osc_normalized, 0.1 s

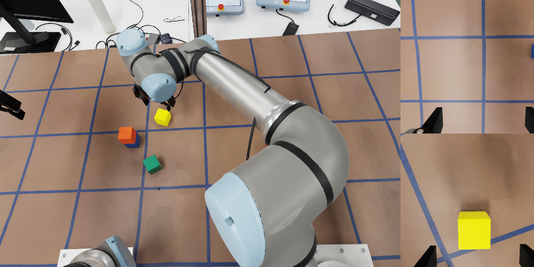R 601 168 104, 0 0 -100, -33 -94 0, 88. L 447 513 330, 0 1 -100, 1 -100 -1, 88. Camera 156 -21 808, 42 4 -91, -2 -100 -6

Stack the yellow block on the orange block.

[0.002, 0.000, -0.080, 0.000, 0.000, 0.000, -1.00, 0.000, 0.000, 0.000, 0.000, 0.000, 0.000, -1.00]
